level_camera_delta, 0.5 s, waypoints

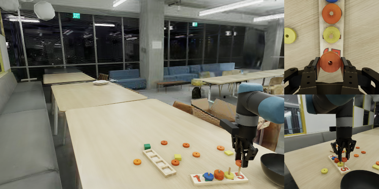R 383 423 650, 0 100 -1, -7 1 100, 33. Camera 509, 0 23 97, 100 1 0

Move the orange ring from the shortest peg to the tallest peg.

R500507500500500500467
